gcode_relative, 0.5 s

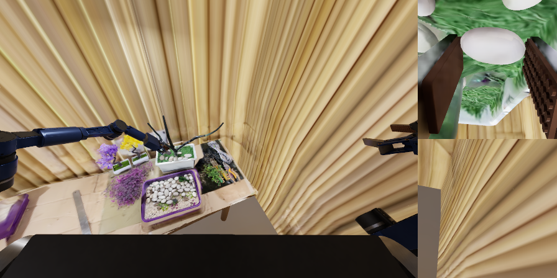R 333 -509 555, 80 0 -60, 28 -88 38, 75. L 628 263 129, 23 -50 -83, 91 41 0, 35. Base. Camera 21 -2 844, 71 0 -70, 0 -100 0

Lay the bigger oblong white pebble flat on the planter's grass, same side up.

T2 G91 G1 X-0.6 Y-2.1 Z-4.9 A0.0 B0.1 C-0.1 S28.5
